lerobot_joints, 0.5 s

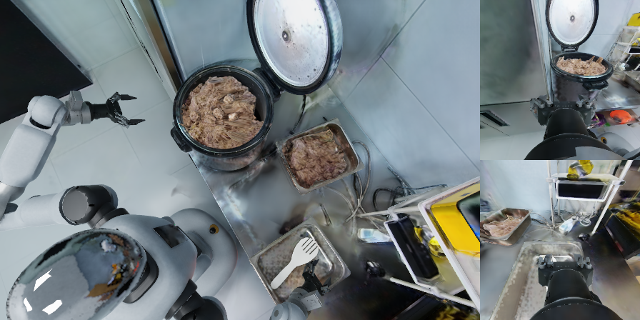R joints -138 37 77 134 83 -28 31, 346 -462 145, 70 -18 -69, -25 -97 0, 72. L joints 142 -53 -113 -121 -53 34 53, 301 460 289, 76 -33 -56, -38 -92 2, 102. Camera 223 -134 1219, 20 18 -96, 68 -73 0
{"right_j1.pos": -137.6, "right_j2.pos": 36.7, "right_j3.pos": 77.4, "right_j4.pos": 134.4, "right_j5.pos": 82.9, "right_j6.pos": -28.5, "right_j7.pos": 30.6, "right_grip.pos": 71, "left_j1.pos": 141.5, "left_j2.pos": -53.3, "left_j3.pos": -113.5, "left_j4.pos": -120.9, "left_j5.pos": -53.2, "left_j6.pos": 34.2, "left_j7.pos": 53.0, "left_grip.pos": 100}

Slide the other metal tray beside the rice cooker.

{"right_j1.pos": -150.2, "right_j2.pos": 44.0, "right_j3.pos": 85.8, "right_j4.pos": 133.4, "right_j5.pos": 77.7, "right_j6.pos": -24.3, "right_j7.pos": 17.9, "right_grip.pos": 66, "left_j1.pos": 141.5, "left_j2.pos": -53.3, "left_j3.pos": -113.5, "left_j4.pos": -120.9, "left_j5.pos": -53.2, "left_j6.pos": 34.2, "left_j7.pos": 53.0, "left_grip.pos": 100}
